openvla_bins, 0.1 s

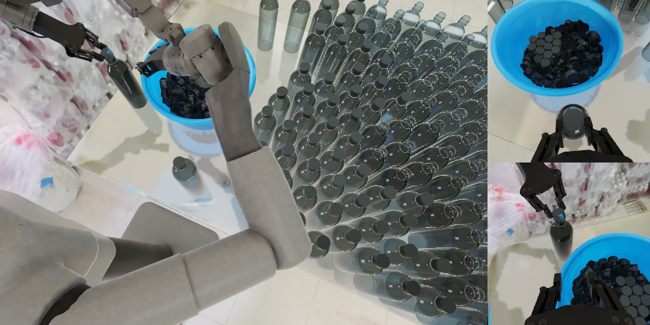R -222 -237 610, -65 -26 72, 60 -75 27, 35. L -374 -289 690, 73 25 64, -3 94 -34, 27. Camera 788, 0 -34 -94

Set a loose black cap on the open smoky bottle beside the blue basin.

128 128 128 128 128 128 122 129 127 128 128 121 130 43
